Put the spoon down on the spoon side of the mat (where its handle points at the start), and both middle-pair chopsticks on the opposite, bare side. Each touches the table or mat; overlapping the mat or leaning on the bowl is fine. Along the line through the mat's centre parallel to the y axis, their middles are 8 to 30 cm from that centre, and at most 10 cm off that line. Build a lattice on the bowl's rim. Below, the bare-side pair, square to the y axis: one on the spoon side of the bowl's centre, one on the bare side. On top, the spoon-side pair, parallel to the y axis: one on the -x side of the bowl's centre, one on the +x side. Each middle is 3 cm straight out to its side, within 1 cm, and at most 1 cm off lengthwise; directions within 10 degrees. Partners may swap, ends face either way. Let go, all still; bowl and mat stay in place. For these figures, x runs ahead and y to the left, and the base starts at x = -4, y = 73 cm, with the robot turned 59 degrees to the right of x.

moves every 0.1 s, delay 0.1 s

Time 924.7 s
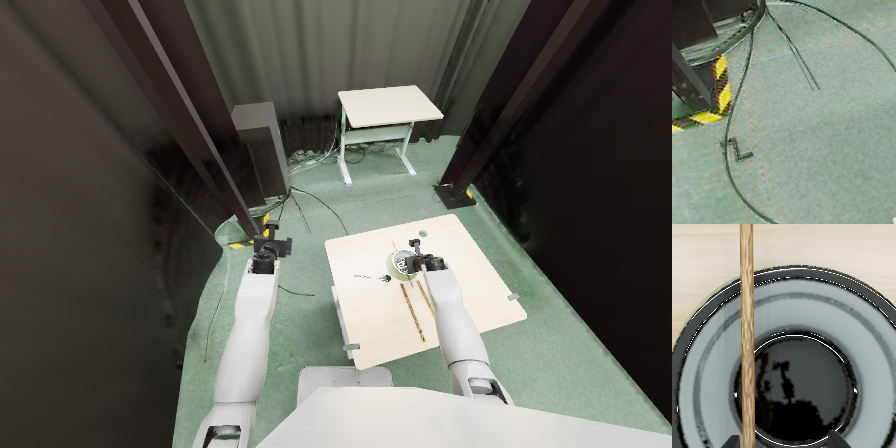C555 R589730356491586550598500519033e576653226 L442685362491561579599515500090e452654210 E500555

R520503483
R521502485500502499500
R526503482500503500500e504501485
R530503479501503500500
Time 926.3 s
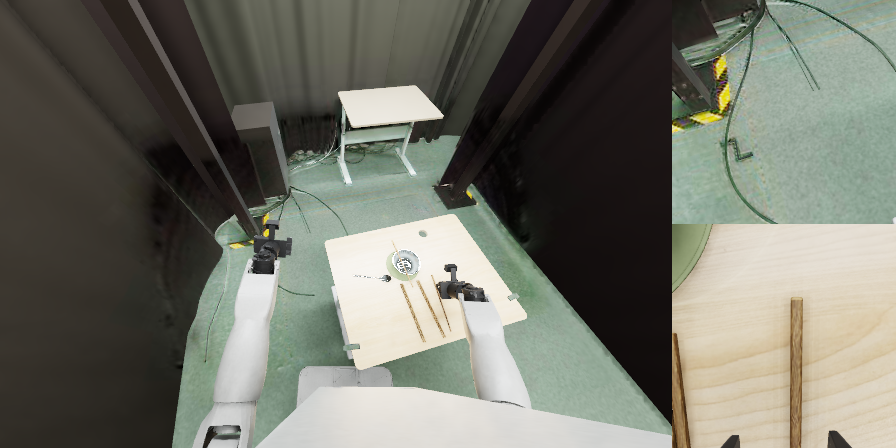C555 R620737331496586550600500507034e585653208 L442685362491561579599515500090e452654210 E500555

R504505494
R503506494
R503506493
R503505494
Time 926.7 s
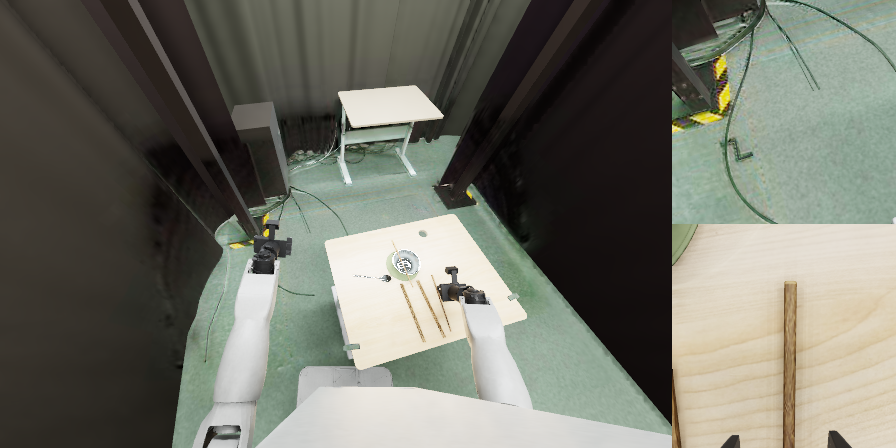C555 R621739329496586550600500507034e586653207 L442685362491561579599515500090e452654210 E500555

R503503496e496501499
R502501498e496501500
hold
hold
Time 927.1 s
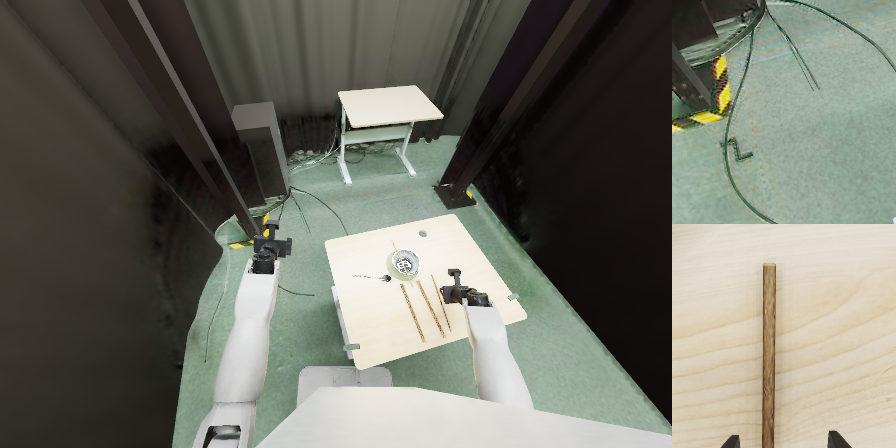C555 R623739327497587550600499506034e586653207 L442685362491561579599515500090e452654210 E500555

R498501500
hold
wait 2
R500505495
R499509490
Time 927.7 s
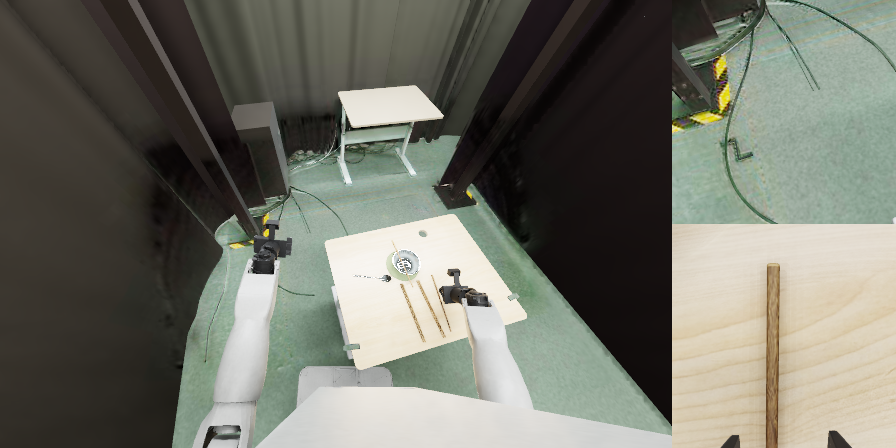C555 R623740327497586550600499507034e585653206 L442685362491561579599515500090e452654210 E500555

R498517483
R497524476
R497524477
R498520482
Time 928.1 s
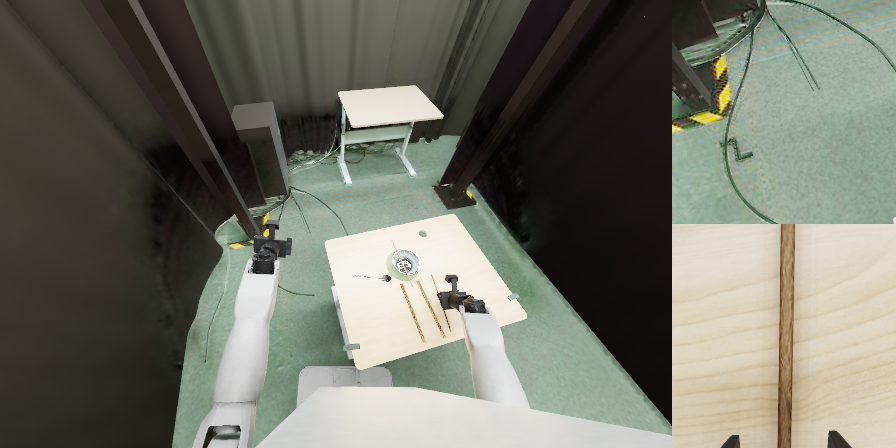C555 R621746322496586550600500508034e584653204 L442685362491561579599515500090e452654210 E500555

R501512491
R502507496
R502502500500501499466
R501501500500501499466
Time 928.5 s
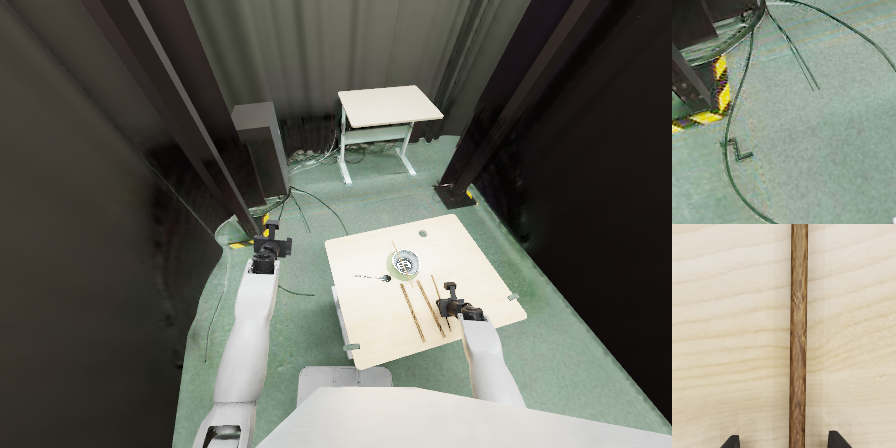C555 R621751317496587550600500507026e583653202 L442685362491561579599515500090e452654210 E500555

R501501499500501499481
R501501499
hold
hold
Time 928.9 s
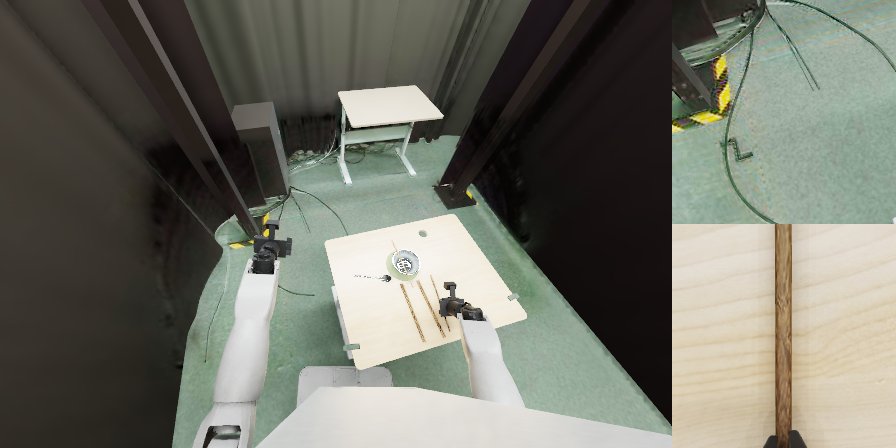C555 R621751318497586550600500507005e583653202 L442685362491561579599515500090e452654210 E500555

R500496501
R500491501
R495480510500499500496
R491471518500498500496
R486468529501497500496
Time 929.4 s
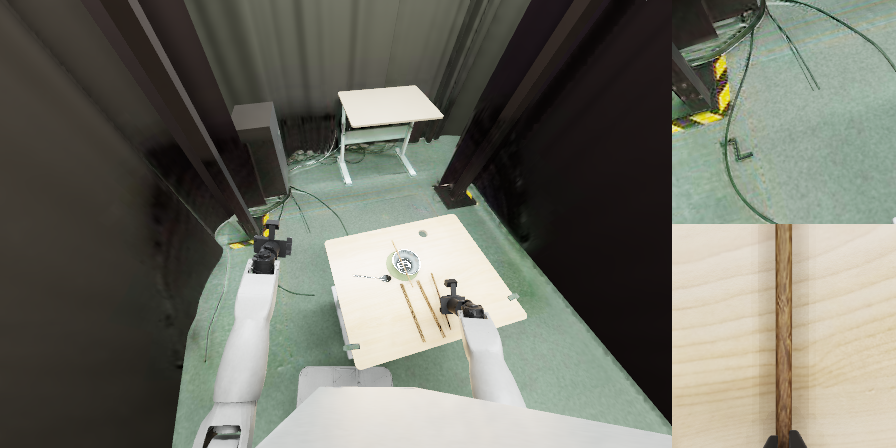C555 R620746320498587550600499506005e583653203 L442685362491561579599515500090e452654210 E500555

R480468537501496500496
R478467543501495501496
R478463547502495500496
R484470542502496499496
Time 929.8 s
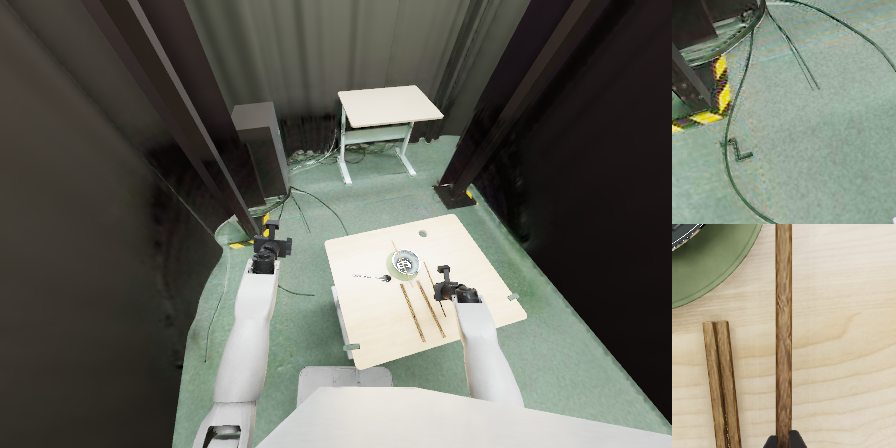C555 R611736332494587549599500512005e582653207 L442685362491561579599515500090e452654210 E500555

R485478537501497500496
R487485530
R486493529500498500496
R484498531501497500496
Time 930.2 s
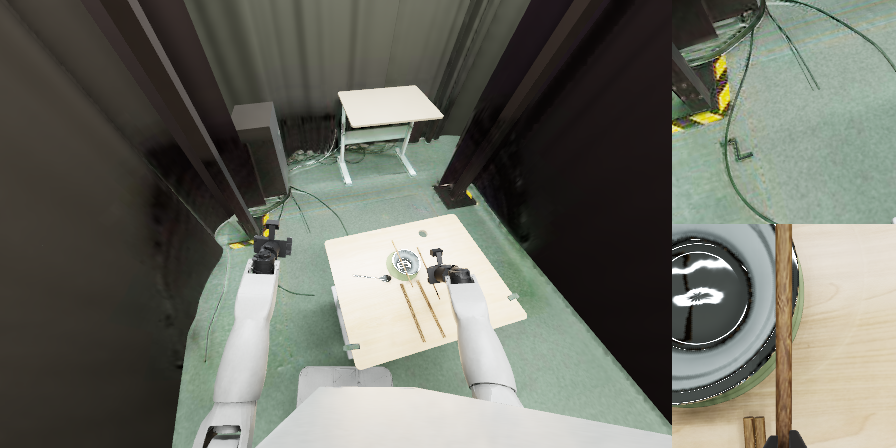C555 R605728346492587549599500516005e582653217 L442685362491561579599515500090e452654210 E500555

R484500530501497500496
R491498521
R493500516500499500496
R493504515
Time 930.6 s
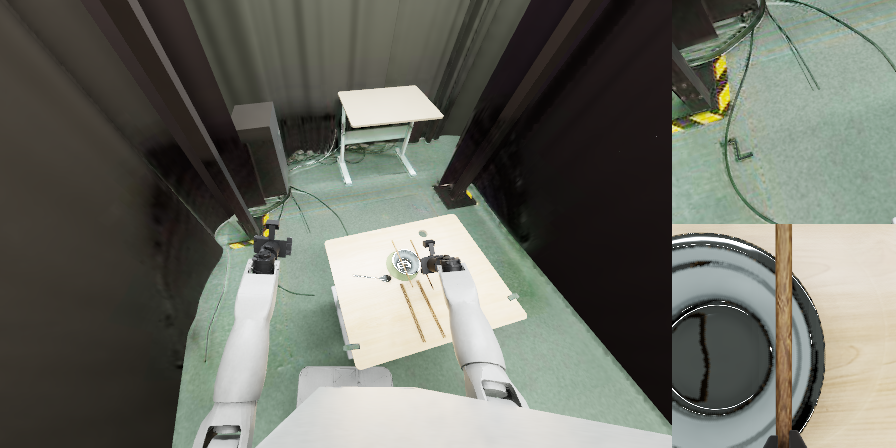C555 R600727356491586549598499519005e581652226 L442685362491561579599515500090e452654210 E500555

R494506513500499500496
R492504512
R493502510
R495501510501499500496
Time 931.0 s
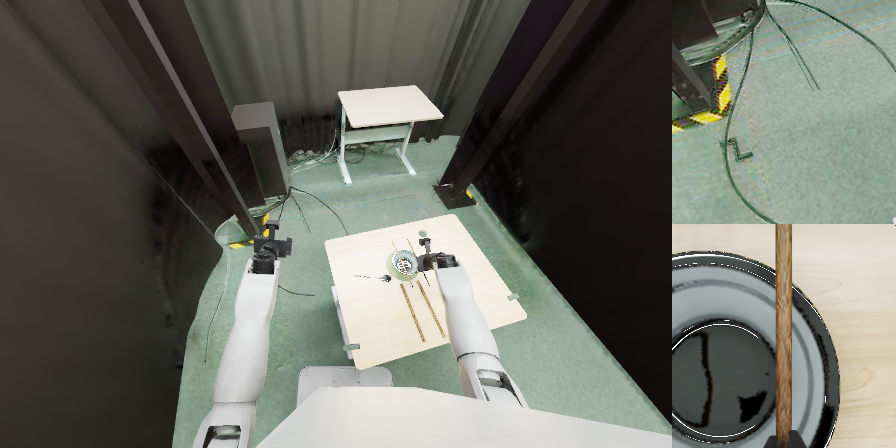C555 R598731359491587548598500519005e580652231 L442685362491561579599515500090e452654210 E500555

R497499508
R498501505e493499507
R498504504e493499507
R492506505
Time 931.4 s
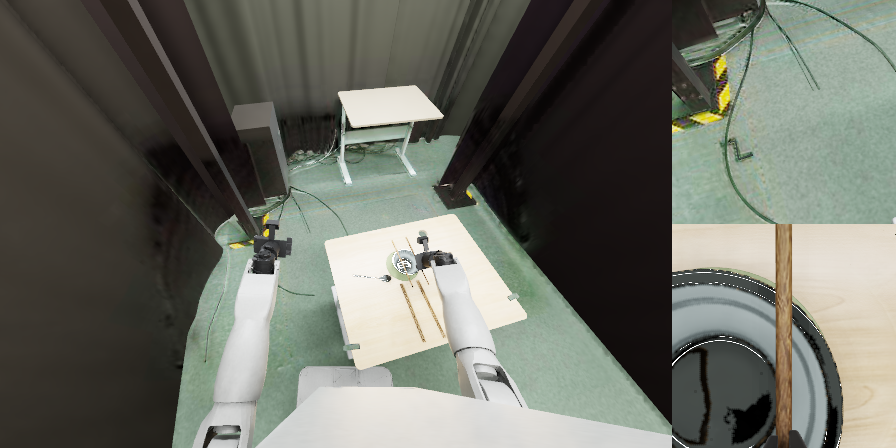C555 R598732361491587549598498521005e579651234 L442685362491561579599515500090e452654210 E500555

R496503505
R499499504
R500498503
R500498502
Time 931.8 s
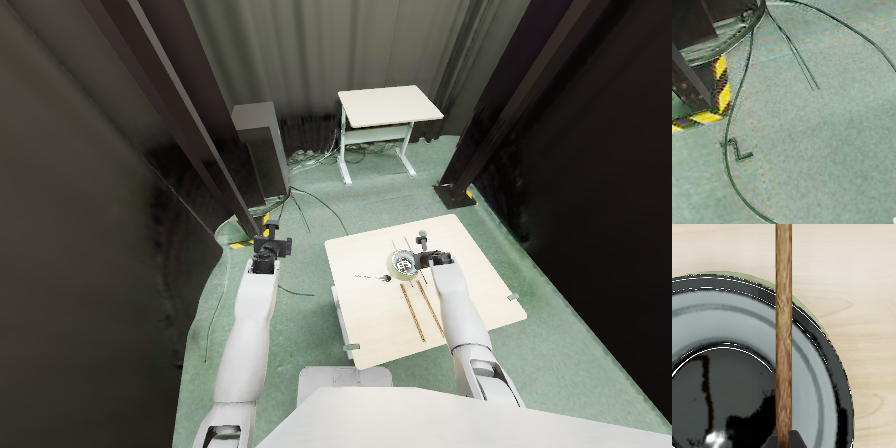C555 R597733362491587549598499521005e578651235 L442685362491561579599515500090e452654210 E500555

R500498501
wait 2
R499502502
R498505502500499501496
R497509503
R496511503
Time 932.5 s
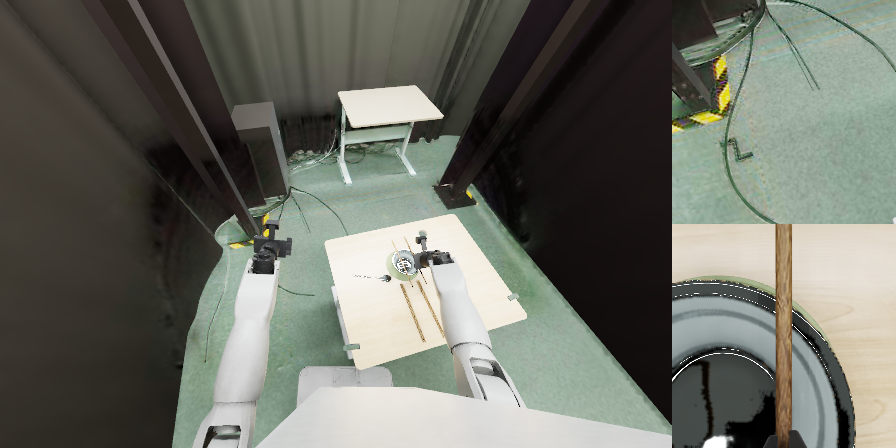C555 R596734363490587549598499521005e578651236 L442685362491561579599515500090e452654210 E500555

R497509502
R498506501
R498503501500500500519
R499502500500500500519
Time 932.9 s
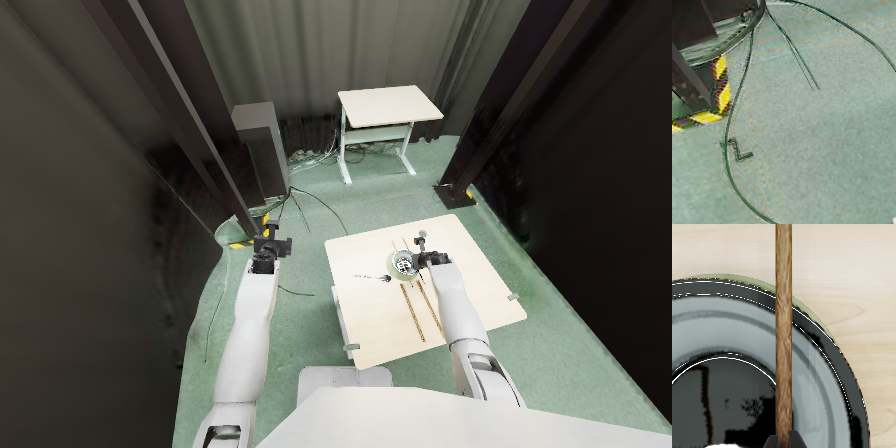C555 R596737363490587549598500521006e578650238 L442685362491561579599515500090e452654210 E500555

R499500500500500500514
hold
hold
hold
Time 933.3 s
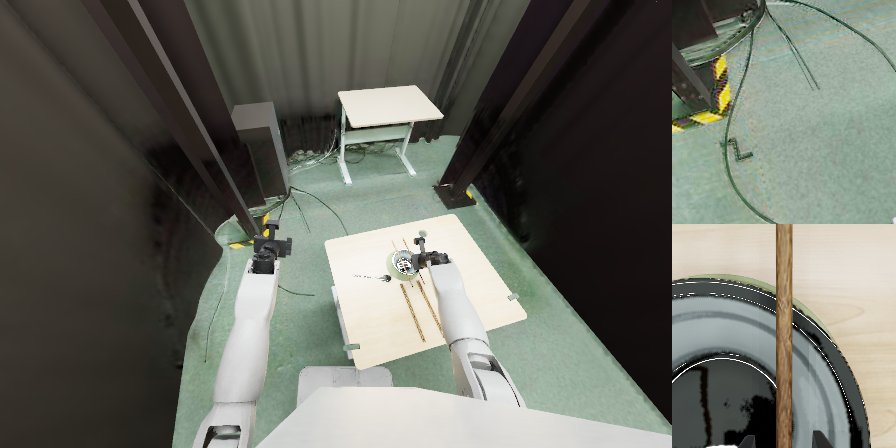C555 R596737363490587549598500521022e578650238 L442685362491561579599515500090e452654210 E500555

hold
R499496499
R500491499
R502486492
R504485483
R508496468499499500508
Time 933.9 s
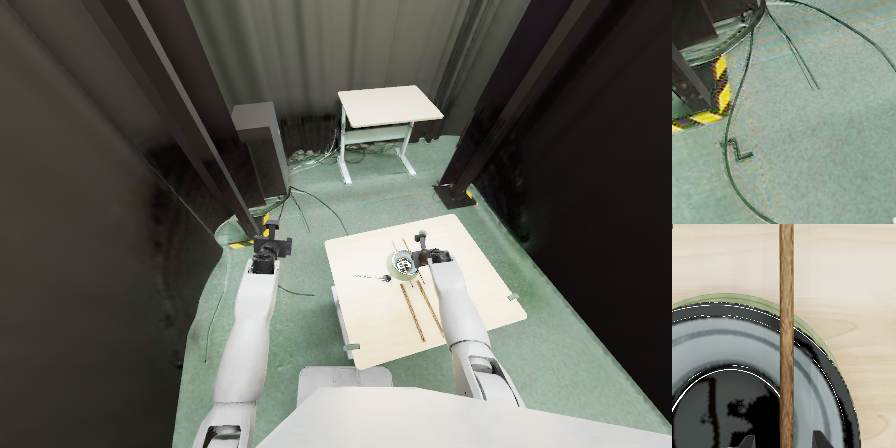C555 R595731364489586550598499521022e578651235 L442685362491561579599515500090e452654210 E500555

R511504460499499500508
R512506464
R511506465499500499513
R510506465499499500513
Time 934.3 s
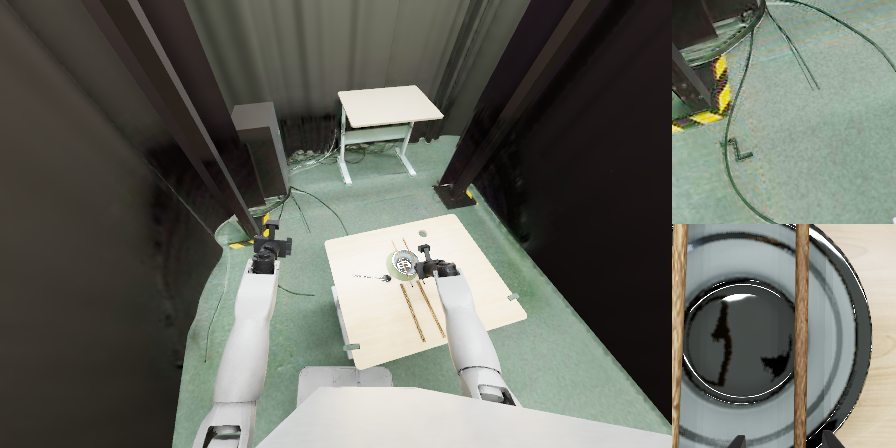C555 R597733350489586549597500523032e579653222 L442685362491561579599515500090e452654210 E500555

R510504466500499500507
R513505464e500501469
R512506464e499500469
R509508466
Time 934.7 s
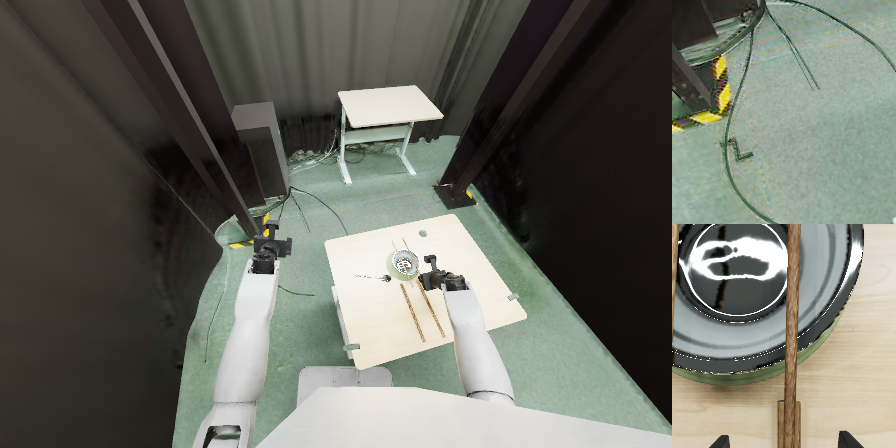C555 R602733338489586550597499523041e581654211 L442685362491561579599515500090e452654210 E500555

R503506478
R502505484
R504505487
R503504488
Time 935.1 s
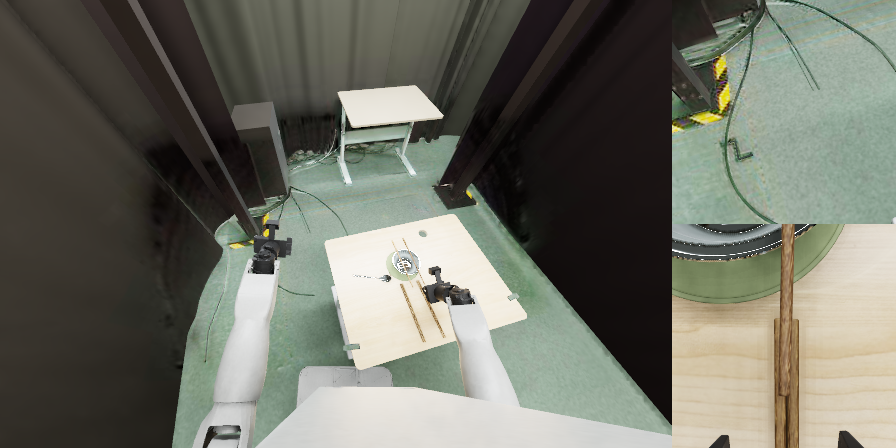C555 R603736328489587548597499523041e581653203 L442685362491561579599515500090e452654210 E500555

R503504489
R504505488
R503504491
R502504494
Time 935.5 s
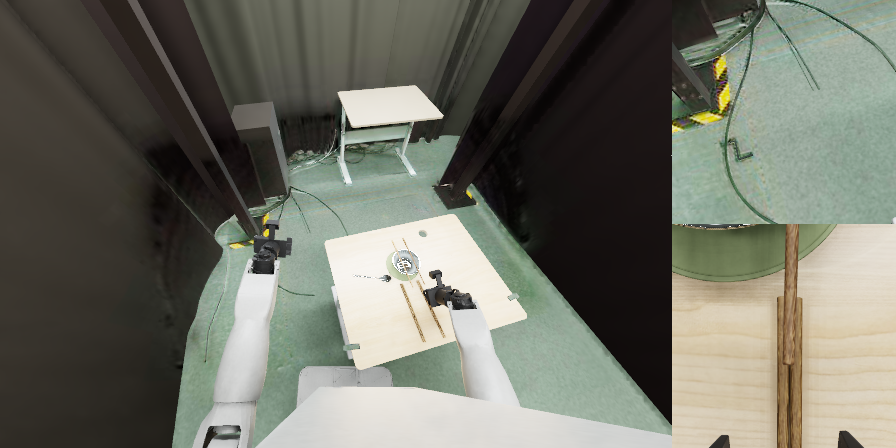C555 R604738324489587549597499524041e581653200 L442685362491561579599515500090e452654210 E500555

R502504495
R503505494
R503505494
R502504496
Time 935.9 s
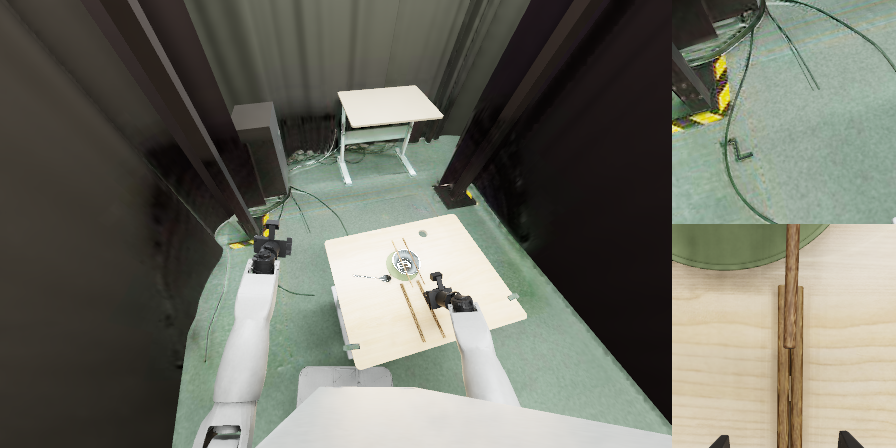C555 R604739323489586549597499524041e581653199 L442685362491561579599515500090e452654210 E500555

R501502498
hold
hold
R503505495
R504509490
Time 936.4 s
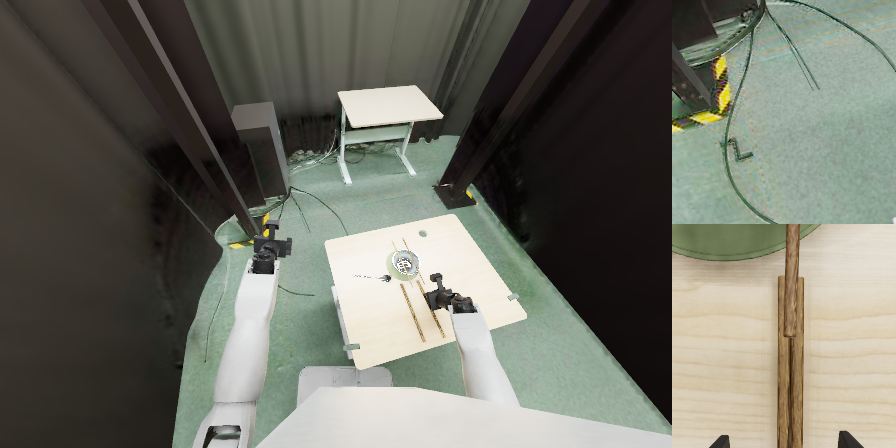C555 R605739322489586549597499524041e581653199 L442685362491561579599515500090e452654210 E500555

R507518481
R508524475
R507524477
R505520482
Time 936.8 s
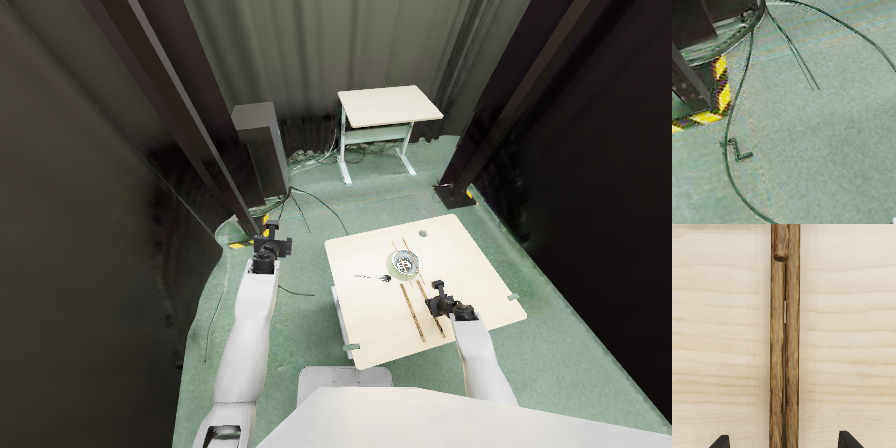C555 R607746316489586549597499524041e581653196 L442685362491561579599515500090e452654210 E500555

R502512491
R502507496
R501502500500501500460
R501502500499501500460
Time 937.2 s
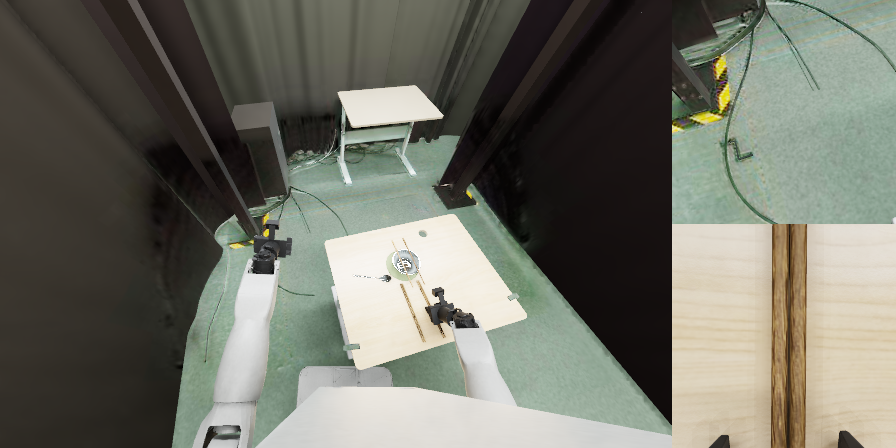C555 R608751311488586549597500524034e581652195 L442685362491561579599515500090e452654210 E500555

R502502499499500499474
R503502499500500499490
R502502499500500499490
R501502499499500500490
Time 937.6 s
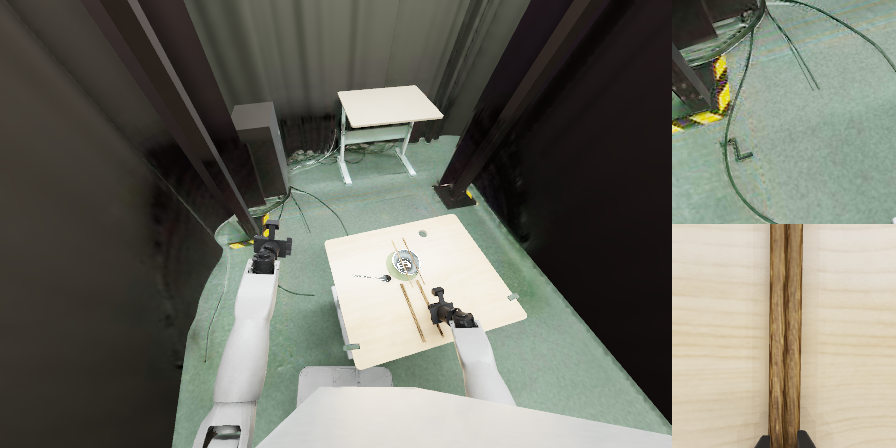C555 R607751312488586549597500523010e581652195 L442685362491561579599515500090e452654210 E500555

R502496500
R501492500
R504486512
R508481525
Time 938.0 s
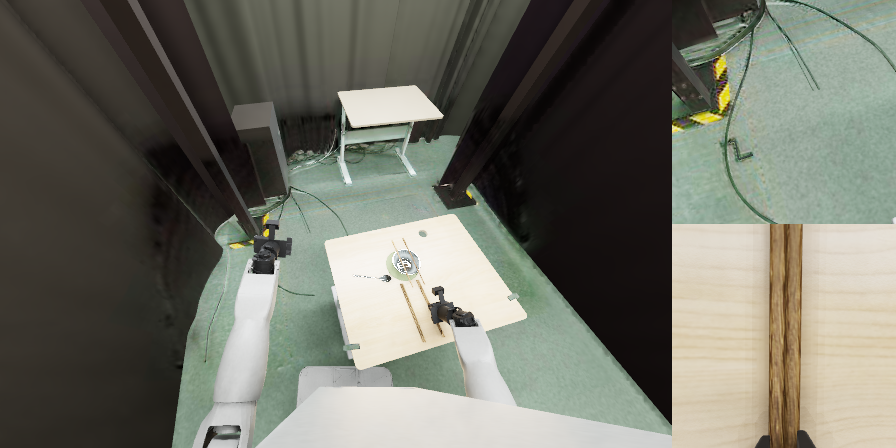C555 R607750312488587548597501523010e581652196 L442685362491561579599515500090e452654210 E500555

R513486532
R514488542
R514492541
R513493539
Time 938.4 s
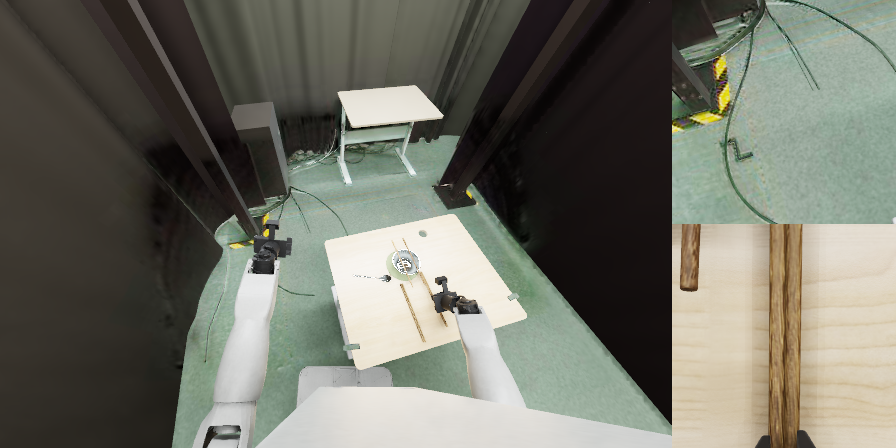C555 R613746323489587548598500522010e585653204 L442685362491561579599515500090e452654210 E500555

R513494539
R512494540
R507494527
R508493527
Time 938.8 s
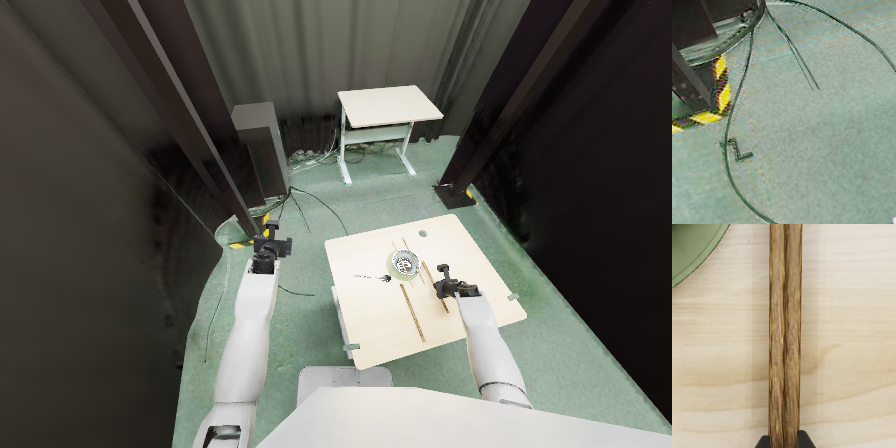C555 R618745336489587548598501522010e588652218 L442685362491561579599515500090e452654210 E500555

R509495530501500500491
R511498530
R508493528
R507492527
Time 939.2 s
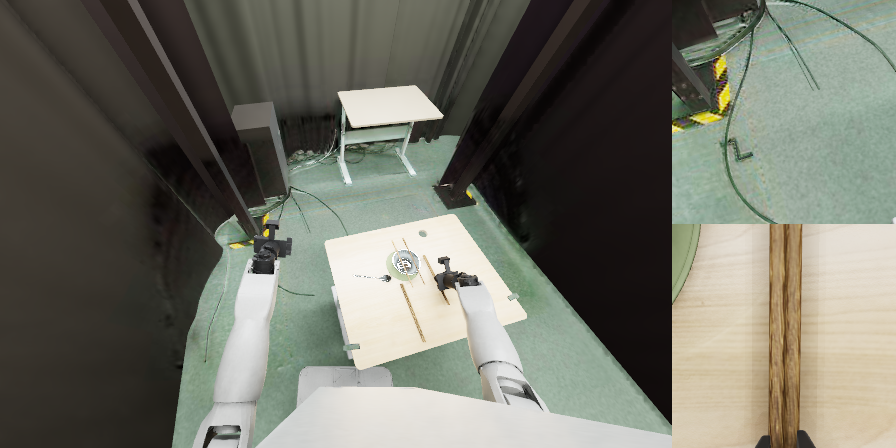C555 R622744347489587548598501521010e590650230 L442685362491561579599515500090e452654210 E500555

R507497521
R505500516
R504499514
R504499512
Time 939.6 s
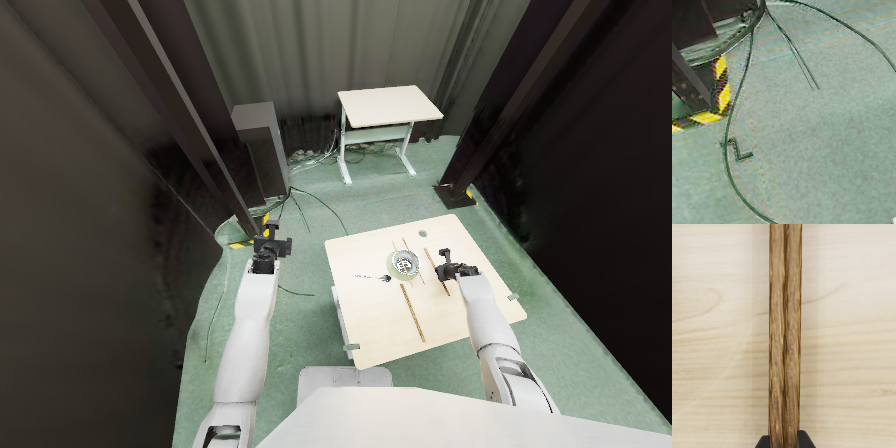C555 R624744353489587548598501521010e592648237 L442685362491561579599515500090e452654210 E500555

R504499511
R503498508
R502497510
R502500509
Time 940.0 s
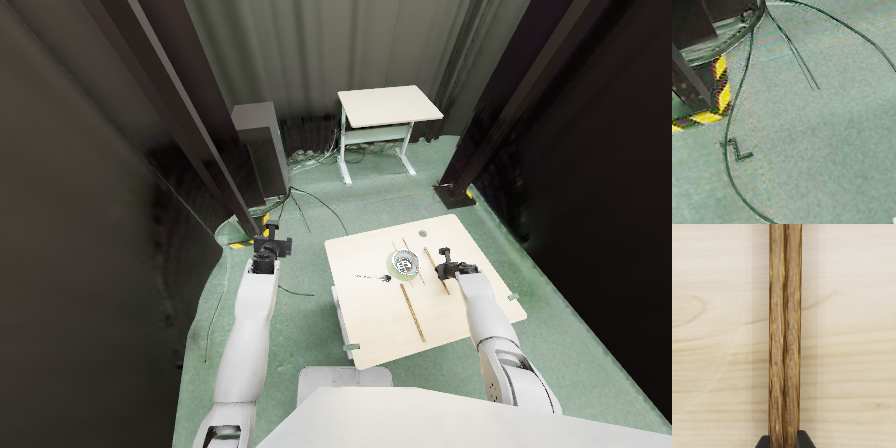C555 R625745355489587548598501521010e592647241 L442685362491561579599515500090e452654210 E500555

R502502508
R502500506
R501498505
R501498503
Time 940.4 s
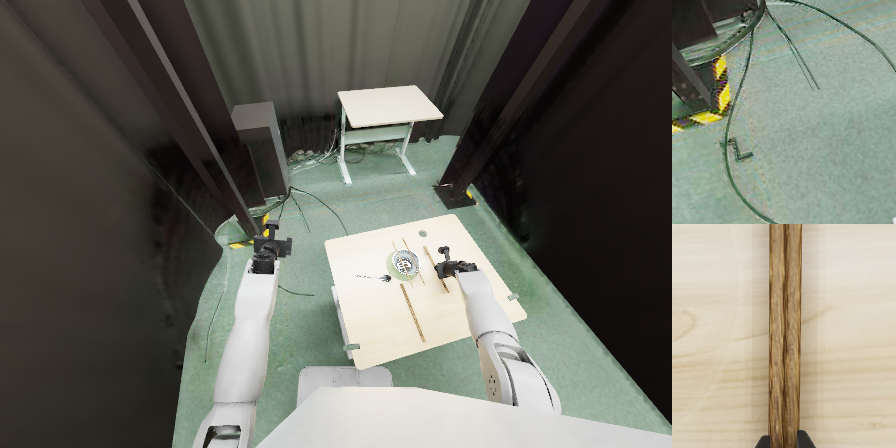C555 R625746357489587548598501521010e593646244 L442685362491561579599515500090e452654210 E500555

R501498502
R500498502
R500498502
R500498502
hold
R501502501
R500505501
R500509501
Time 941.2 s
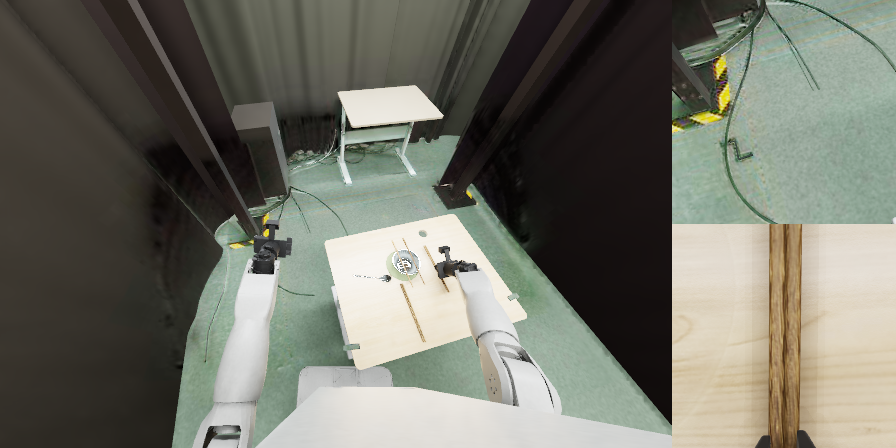C555 R625747357489587549598501522010e593646245 L442685362491561579599515500090e452654210 E500555

R499512500
R499510500
R499506501
R499503501500500500521
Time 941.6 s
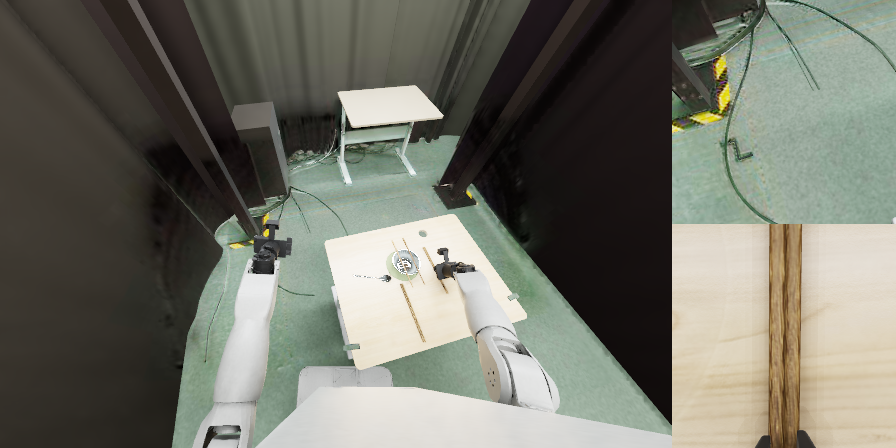C555 R626750357489587549598501522010e593645247 L442685362491561579599515500090e452654210 E500555

R499501500500501500521
R499501500500500500516
R498502499
hold
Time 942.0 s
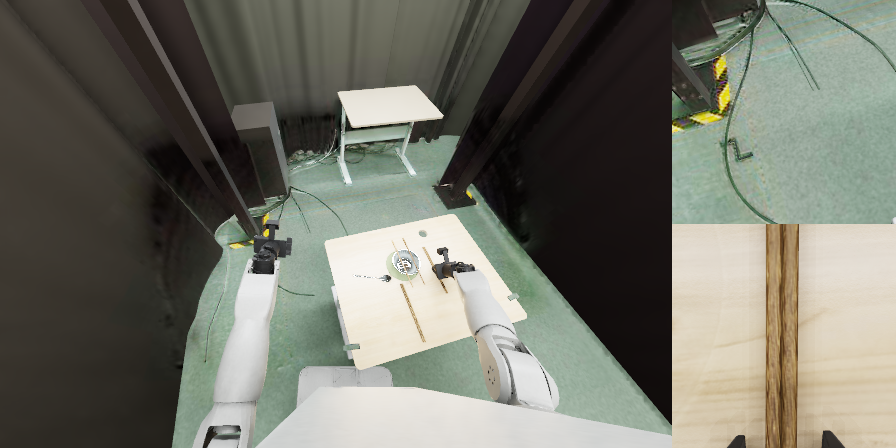C555 R626750358489587549598500521029e593645248 L442685362491561579599515500090e452654210 E500555

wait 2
R500495499
R500490498
R503484490
R505485477
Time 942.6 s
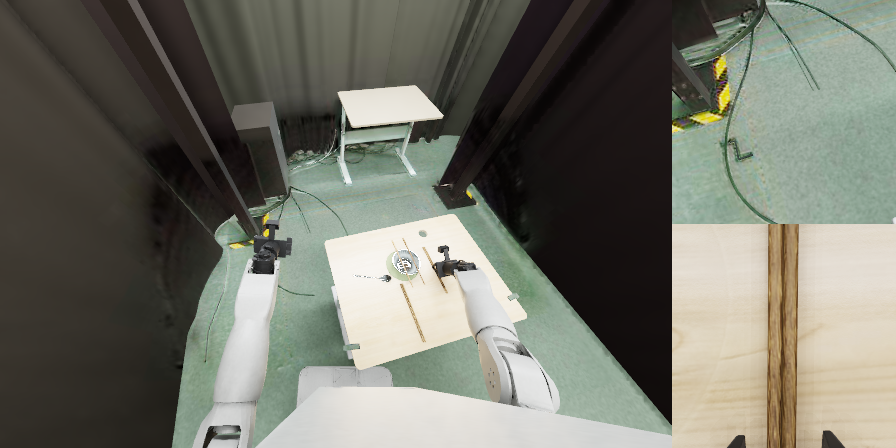C555 R625745359489586550597500523029e593646243 L442685362491561579599515500090e452654210 E500555

R503494464
R503500457
R501502464
R490502469500501500495
